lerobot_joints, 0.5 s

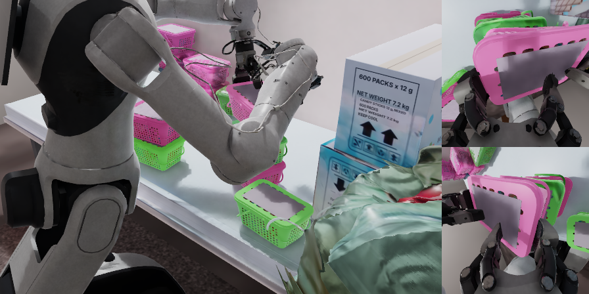R joints -43 -55 51 -98 0 40 66, 456 -55 313, 21 67 -71, 1 -73 -68, 54. L joints 8 -60 -15 -78 -11 40 -75, 467 73 317, -3 -34 -94, -5 -94 34, 98. Camera -234 -1027 833, 42 77 -49, 88 -48 -1
{"right_j1.pos": -43.2, "right_j2.pos": -55.1, "right_j3.pos": 51.4, "right_j4.pos": -98.0, "right_j5.pos": 0.2, "right_j6.pos": 39.7, "right_j7.pos": 65.8, "right_grip.pos": 45, "left_j1.pos": 8.1, "left_j2.pos": -60.4, "left_j3.pos": -14.9, "left_j4.pos": -78.5, "left_j5.pos": -10.8, "left_j6.pos": 40.0, "left_j7.pos": -75.0, "left_grip.pos": 81}

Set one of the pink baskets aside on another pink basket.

{"right_j1.pos": -42.6, "right_j2.pos": -55.6, "right_j3.pos": 51.9, "right_j4.pos": -99.0, "right_j5.pos": 1.1, "right_j6.pos": 39.6, "right_j7.pos": 66.3, "right_grip.pos": 43, "left_j1.pos": 6.1, "left_j2.pos": -60.5, "left_j3.pos": -13.4, "left_j4.pos": -79.1, "left_j5.pos": -13.9, "left_j6.pos": 39.3, "left_j7.pos": -74.2, "left_grip.pos": 79}
